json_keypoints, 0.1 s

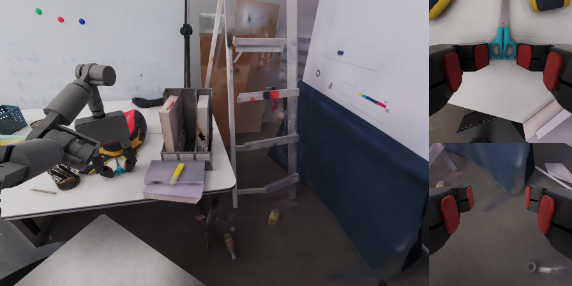R 713 -413 -215, 76 -1 -65, -1 -100 0, 106. L 491 763 8, -1 0 -100, 85 -52 -1, 30. Base. Head 31 35. Camera 123 27 662, 70 42 -57, 51 -86 0
{"right": {"points": [621.3, -411.8, -137.0, 713.4, -350.0, -214.8, 712.1, -476.0, -214.5]}, "left": {"points": [492.4, 763.0, 128.5, 513.0, 750.2, 8.3, 470.0, 776.4, 8.7]}, "base": [0.0, 0.0, 0.000], "head": [0.542, 0.618]}

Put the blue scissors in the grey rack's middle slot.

{"right": {"points": [621.3, -411.9, -137.1, 713.4, -350.0, -214.9, 712.1, -476.0, -214.6]}, "left": {"points": [491.1, 761.4, 136.4, 507.0, 750.6, 16.2, 471.9, 772.1, 16.7]}, "base": [-0.2, -0.2, 0.000], "head": [0.540, 0.618]}
